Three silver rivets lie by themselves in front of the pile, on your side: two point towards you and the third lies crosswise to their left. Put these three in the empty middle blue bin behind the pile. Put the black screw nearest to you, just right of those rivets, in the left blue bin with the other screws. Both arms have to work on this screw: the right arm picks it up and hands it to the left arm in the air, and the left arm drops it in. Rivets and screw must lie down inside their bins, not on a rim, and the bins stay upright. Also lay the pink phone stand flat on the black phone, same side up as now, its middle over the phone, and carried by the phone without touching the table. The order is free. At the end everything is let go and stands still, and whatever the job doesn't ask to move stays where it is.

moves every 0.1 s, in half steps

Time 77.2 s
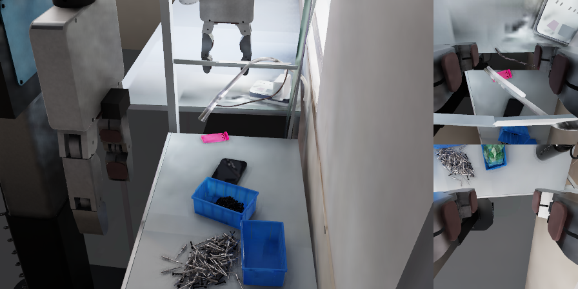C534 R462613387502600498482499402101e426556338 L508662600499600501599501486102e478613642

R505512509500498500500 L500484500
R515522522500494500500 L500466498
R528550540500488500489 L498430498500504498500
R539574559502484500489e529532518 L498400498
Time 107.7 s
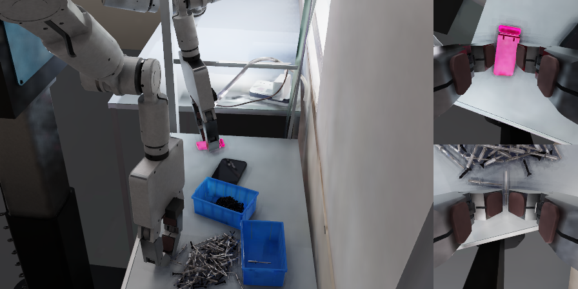C534 R472706446500600500460500408013e447539392 L495704560517598505530500404046e475631628

R500502500
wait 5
R500492500
R500486500
R506476513
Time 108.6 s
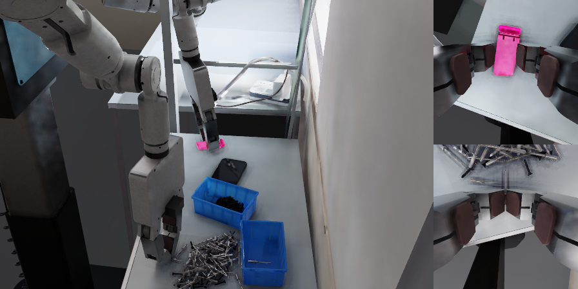C534 R472704447500600500460499408013e446538392 L495704560517598505530500404046e475631628

R512466525
R509478517
R503494504
R500500500
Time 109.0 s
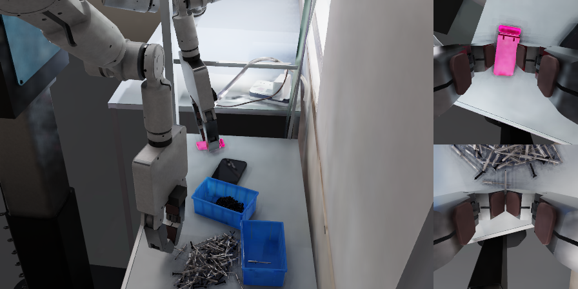C534 R474700449500600500460500408013e446537393 L495704560517598505530500404046e475631628

hold
R504488499 L500502500500500500496
R510476499500496500500
R532450499500492500500 L500502500500502500496
R550430499500492500500
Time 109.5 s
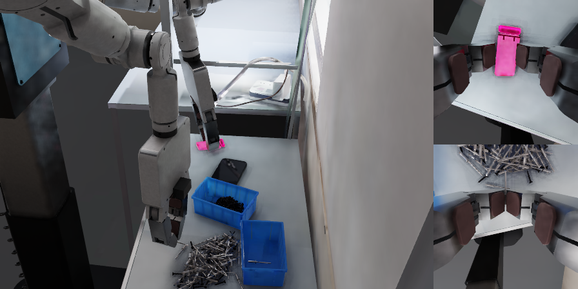C534 R477693448499600499465499406013e445536391 L496704560517598505529500404035e475631628

R583442498501484492500 L500502500500500500506
R606460495500476486500
R614476491498476486500 L500502500500500500495
R616486493498476486500
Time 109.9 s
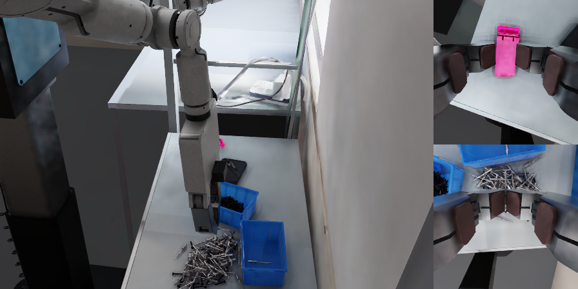C534 R497685447508600499479501402013e445537390 L495704560517598505529500404027e475631628

R610494492498478486500e522540497
R604498493496478486500e522544497 L500502500
R568530498499486492500
R538556498
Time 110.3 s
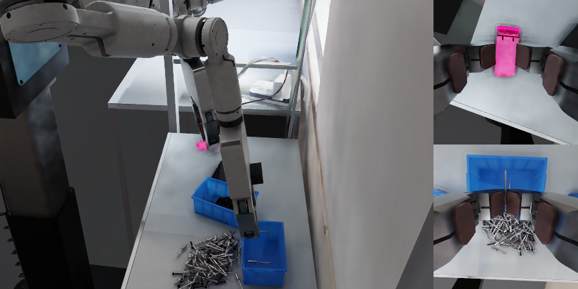C534 R520688445517598499494500400013e450547390 L496704560517598505529500404027e475631628

R518568497 Le495510495
R510572501 Le495510495
R504556499
R500538500 L498500500
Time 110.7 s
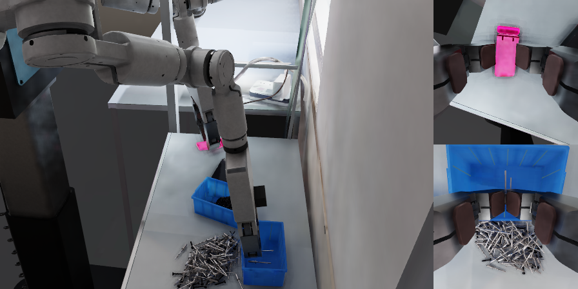C534 R521700445517599499495500400013e453554392 L496704560517598505529500404027e474632628

R500520500 L498494500
L500488500
L502476498
L502468500
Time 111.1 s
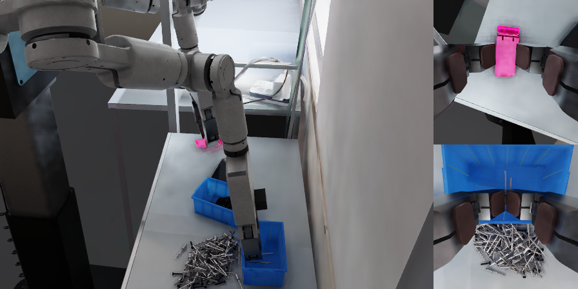C534 R522702445517599499495500400013e454556392 L495701561516599506529501404027e475631627

Re501510494 L502480498
Re501508494 L502496498
hold
hold
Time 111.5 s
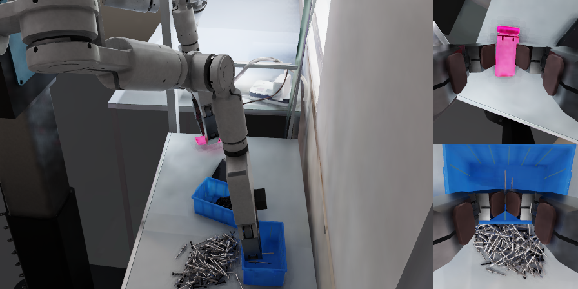C534 R522702445517599499495500400013e454557392 L495700561516599505529501404027e476630627

hold
hold
hold
hold
hold
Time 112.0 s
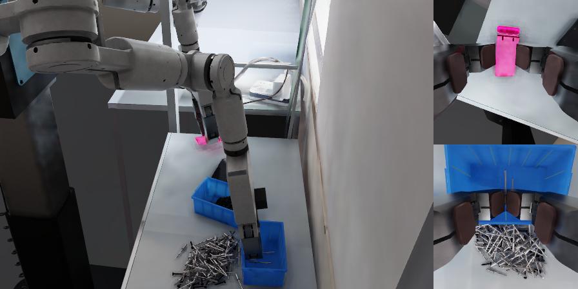C534 R522702445517599499495500400013e454557392 L495700561516599505529501404027e476630626

R498500500500500500511 L503488492
R498498500500500500511 L506478485
R500496500500500500507 L515472465500514500500
R500494502 L520472446500526500500
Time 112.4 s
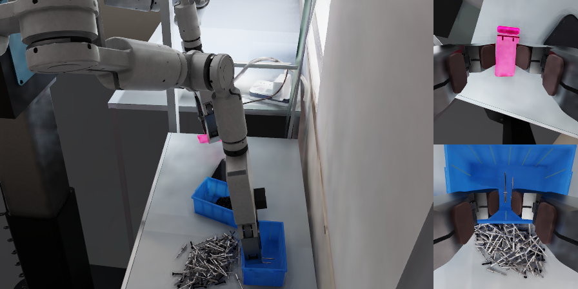C534 R522702445517599499495500400027e454556391 L497695555516599504522500402027e479627622

R496480501 L525482438500538500500
R494466501 L527494435500548500500
R486432502 L527496435500548498500
R476404502 L527496435500548500500
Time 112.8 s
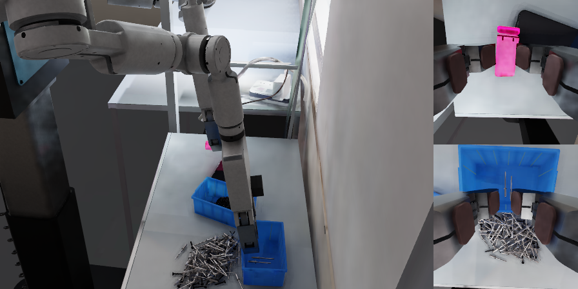C534 R519691446517599499495500400028e452551389 L503694541517599498486500401027e482621617

R442426502497464510506 L527496433500550500500
R409460501495428521505e493502463 L527498433500550500500
R389488502495418521500e498516462 L524504444500544500500e504498469
R378506506497412519500 L521510452500540500500e498508472
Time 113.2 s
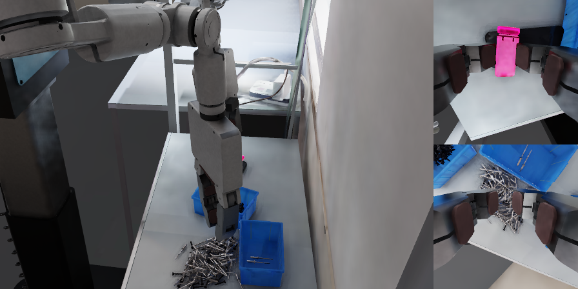C534 R498684446503600500548499412032e449548383 L509694528515598492450501413027e484618611

R381522501496410511500 L510522468500522500500
R389532500498410502500 L504530487
R423552499500446500500e504540461 L499530496
R457568498500482500505e515560476 L498526500
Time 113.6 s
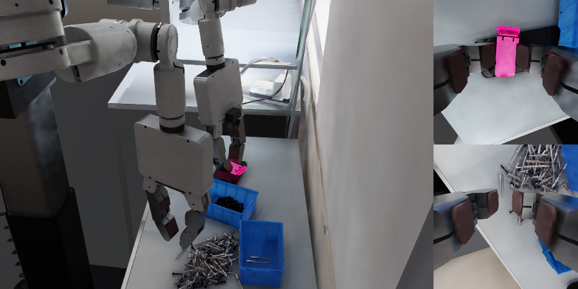C534 R480691446501600499584499446032e449552377 L510698524515598491446500416027e483621609

R476560502500494502500 L498516502e489524496
R492542499 L500504500e491520493
R498522500 L497500496
R498506500
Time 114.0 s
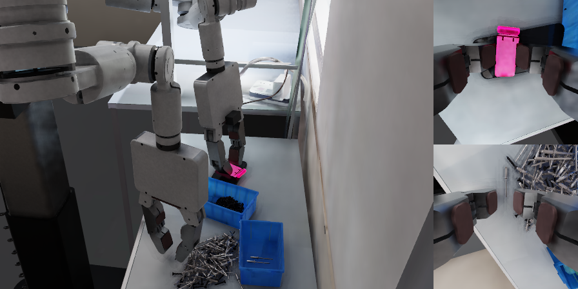C534 R477700445499600499585500448036e451558376 L510701524515598491445501416027e482624609

hold
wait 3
R500510498500496500489
R499518496500492500489
R497520496
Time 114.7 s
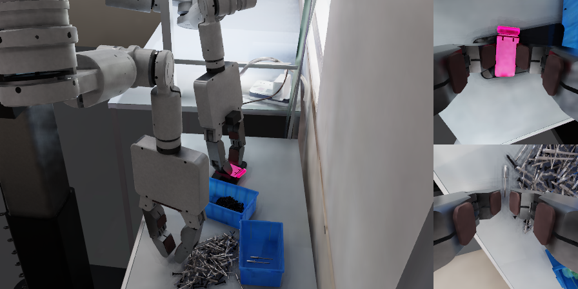C534 R477703445500600499587500451024e451560376 L510701524515598491445501416027e482624609

R498518498
R500514500500500500496
R500510500500500500495e503518493
R498506500e501516494
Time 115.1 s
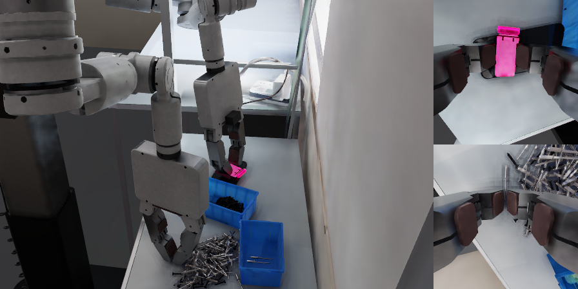C534 R477705445500600499587500451019e452562376 L510701524515598491445501416027e482624609

R495506505
R489504506
R481500509
R479500511
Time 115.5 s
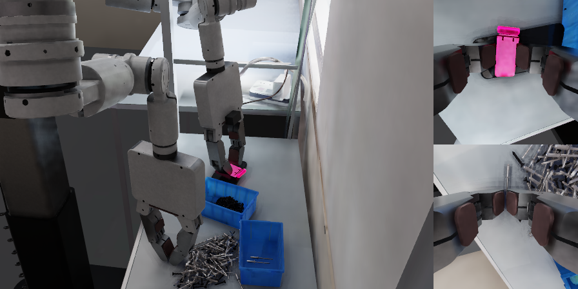C534 R476706446500600499587500451019e452563376 L510701524515598491445501416027e482624609

R478500513
R481500511
R487500506
R494494503500500500506
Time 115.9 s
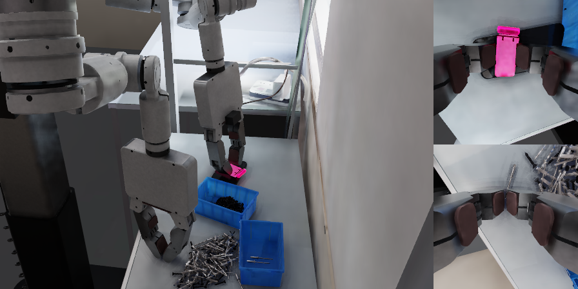C534 R472706448500600499587500451019e452562377 L510701524515598491445501416027e482624609

R498490500500500500506
R507480505500512500512
R516468512500524500511
R518476515500526500500
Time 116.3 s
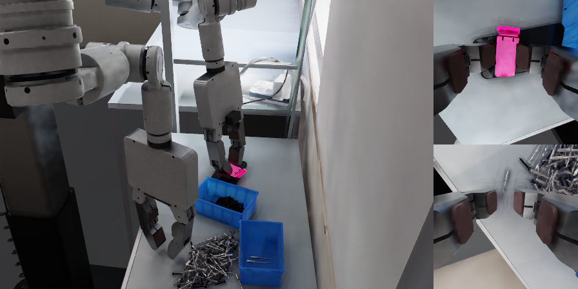C534 R473701450500600500580500441036e452560378 L510701524515598491445501416027e482624609

R516490516500526500500
R509496509500514500500
R503500504
hold
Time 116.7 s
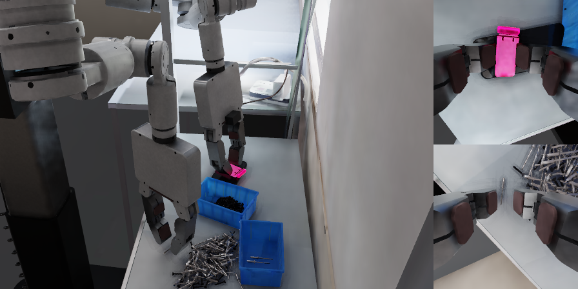C534 R475700451500600500575500434036e452560380 L510701524515598491445501416027e482624609

hold
hold
R499508508500512500493 L500500500500500500511
R501518518500524500493 L500500500500500500511
R500520512500514500500 L500498500500500500514
